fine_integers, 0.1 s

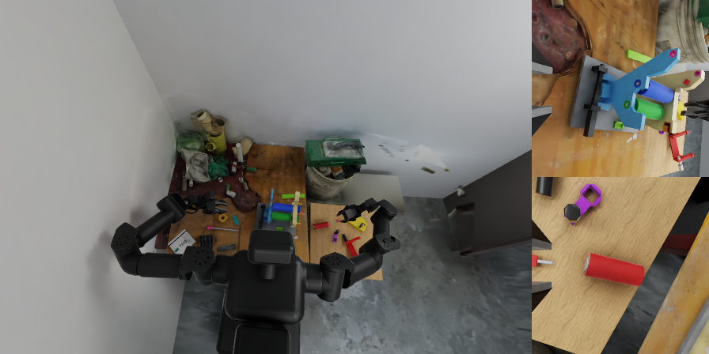R 396 -424 77, -8 42 -91, 87 48 15, 30. L 339 251 221, 15 -76 -63, -98 -20 0, 30. Camera -85 14 1424, 47 2 -88, 9 -100 2
39576,-42380,7726,-13939,-24523,-4786,2952,33888,25103,22103,18787,-15371,8961,2968

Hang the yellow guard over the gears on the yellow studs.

39516,-45827,7480,-13552,-26223,-3695,3022,33904,25109,22115,18777,-15374,8978,3036
